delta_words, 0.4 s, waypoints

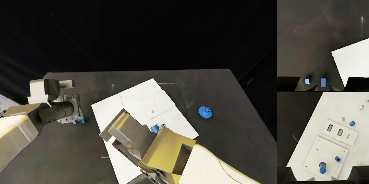R -10 459 63, -35 90 26, 59 0 81, 34. L -267 481 195, -8 84 53, 99 0 15, 26. Camera 553, -1 83 56, 100 1 0

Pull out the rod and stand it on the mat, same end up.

R left 9 down 47 away 7 tipright 1 close 1 L right 0 open 1
